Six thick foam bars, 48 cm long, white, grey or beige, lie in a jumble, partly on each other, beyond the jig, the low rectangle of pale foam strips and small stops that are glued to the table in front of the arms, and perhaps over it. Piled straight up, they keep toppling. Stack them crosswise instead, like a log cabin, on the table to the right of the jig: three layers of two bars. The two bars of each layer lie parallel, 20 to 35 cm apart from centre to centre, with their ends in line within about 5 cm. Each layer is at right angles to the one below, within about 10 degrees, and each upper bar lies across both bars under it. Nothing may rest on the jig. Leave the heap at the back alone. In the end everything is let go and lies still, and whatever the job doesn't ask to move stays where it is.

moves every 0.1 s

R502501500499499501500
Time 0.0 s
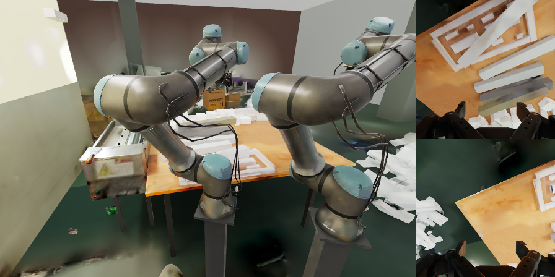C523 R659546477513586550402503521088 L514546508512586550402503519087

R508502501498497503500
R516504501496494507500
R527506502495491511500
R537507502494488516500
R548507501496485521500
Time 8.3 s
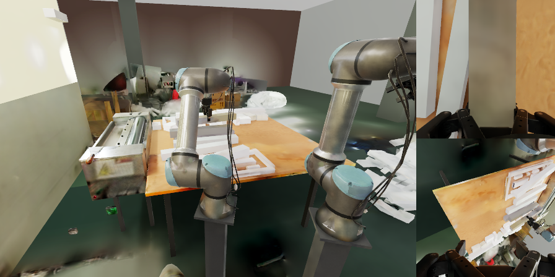C523 R707545471451561562416449483088 L496613601500600500460500592063

L500471500
L500471500
L501475500
L500482500
L500487500
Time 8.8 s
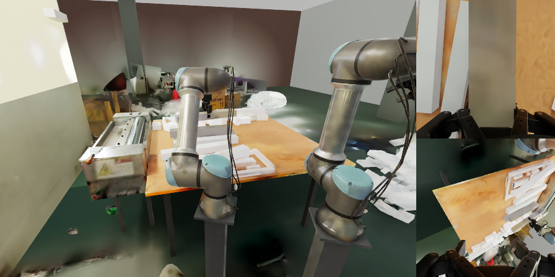C523 R707545471451561562416449483088 L496607601500600500460500592063

L500491500
L500494500
L501495500
L500496500
L500496500
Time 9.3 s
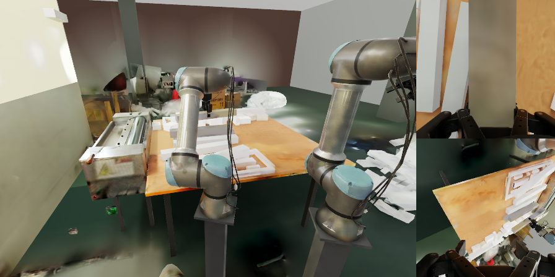C523 R707545471451561562416449483088 L496605601500600500460500592063

L500497500
L500498500
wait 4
L502501501
L507502502500498500490
L516504504500496500490
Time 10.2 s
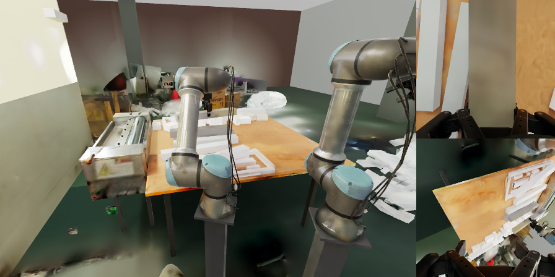C523 R707545471451561562416449483088 L496604601500600500460500591063

L526506506499494500490
L538509509499491500490
L550512511499489500490
L561514512499486500490
L572516512500484500490
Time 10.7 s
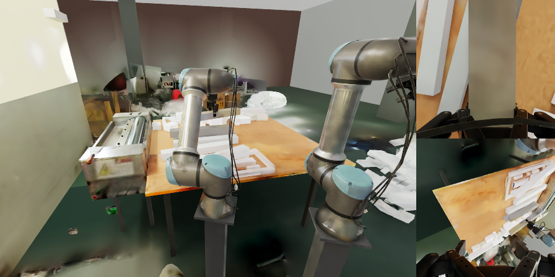C523 R707545471451561562416449483088 L508606604500600500451500587063

L583518511500482500490
L592520510500480500490
L601522508500478500490
L609523505500476500490
L616525501500475500490
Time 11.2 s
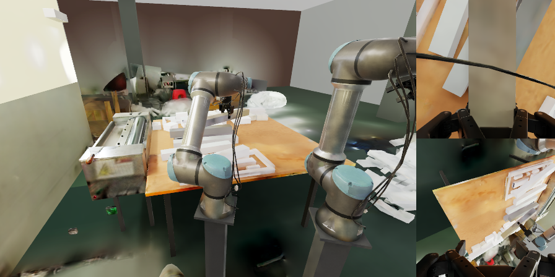C523 R707545471451561562416449483088 L536611607500600500434500575063

L622526496500474500490
L627528491500473500490
L598522491499479500490
L601523487499478500490
L604524482499477500490
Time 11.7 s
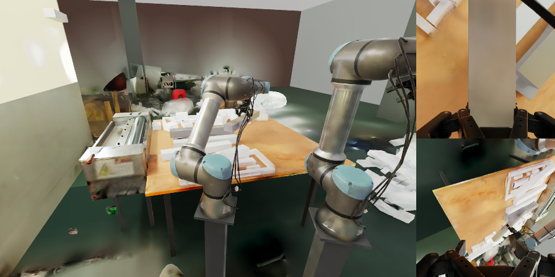C523 R707545471451561562416449483088 L570618606500600500417500556063

L615527475499475500490
L624529467500473500490
L598524472500479500490
L599524468500478500490
L600525463500478500490
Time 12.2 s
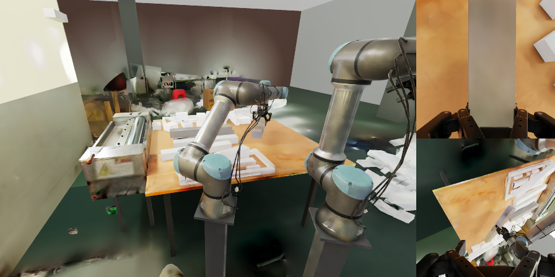C523 R707545471451561562416449483088 L602625598500600500406500534063

L607527456500476500490
L613529450500475500490
L613530445500474501490
L609529441500475501490
L603529439500476501490
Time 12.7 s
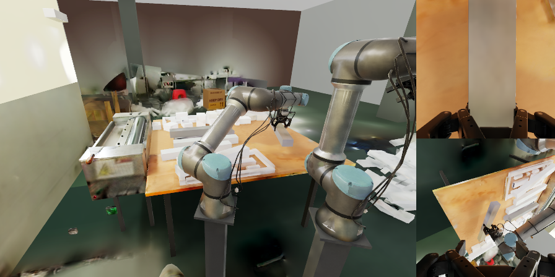C523 R707545471451561562416449483088 L635632584500600501400500509063

L595528439500477500490
L587526440500478500490
L578524443500480500490
L569522447500482500490
L559520452500485500490
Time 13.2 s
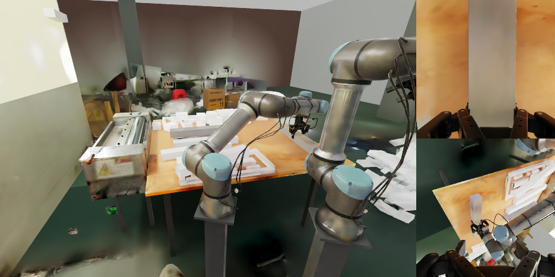C523 R707545471451561562416449483088 L661639567500600501401500487063

L549517459500487500490
L538515467500490500490
L527511476500493500490
L517509485500495500490
L509506491
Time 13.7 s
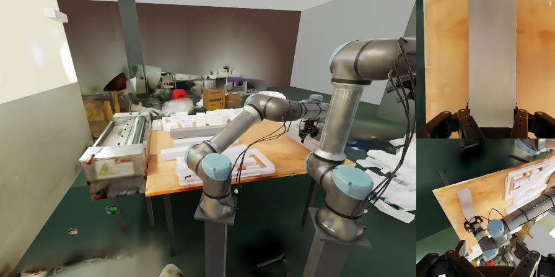C523 R707545471451561562416449483088 L672642558500600501403500477063

L505505496
L502504498
L501504499
L501504499
L500503500
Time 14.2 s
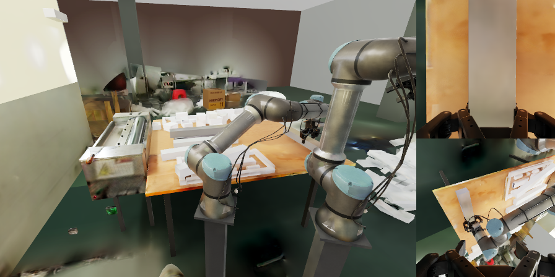C523 R707545471451561562416449483088 L673643557500600501403500476063

L500502500
hold
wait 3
L500505500499501501490
L500511500
L499513499
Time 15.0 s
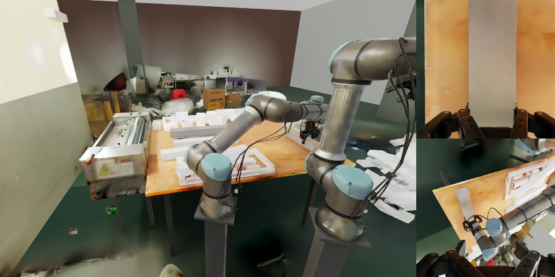C523 R707545471451561562416449483088 L673644557499600500403499476063

L499514499
L499512499
L499509499500501500525
L499507499500500500525
L499502500500500500525
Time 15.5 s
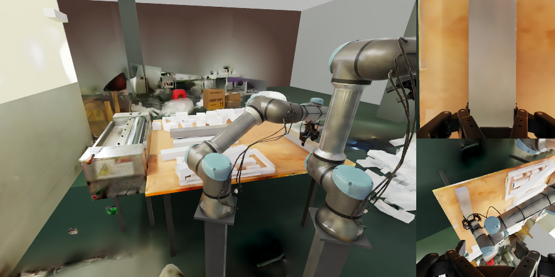C523 R707545471451561562416449483088 L673647557499600500403499477063

L500499500500500500525
L500491500500500500524
L500485500500500500509
L500480500
L500476500
